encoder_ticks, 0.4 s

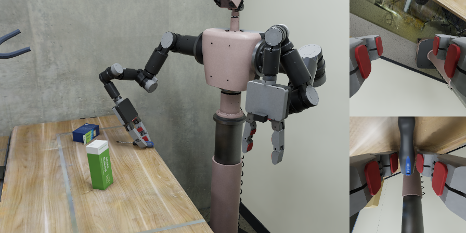R joints -71 66 -104 91 61 -111 -99, 262 -352 18, -28 46 -85, -86 -52 0, 43. L joints -149 -72 116 -114 -72 146 -71, 346 423 258, 1 -1 -100, 1 -100 1, 105. Torso joints 206. Base. Camera 1373 1079 835, -64 -69 -34, -73 68 0
1240,2796,859,3083,2743,790,926,43,347,1228,3371,754,1225,3712,1242,105,206,0,0,2048

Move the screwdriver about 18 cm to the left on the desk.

1240,2796,859,3083,2743,790,926,47,347,1228,3371,754,1225,3712,1242,106,206,0,0,2048
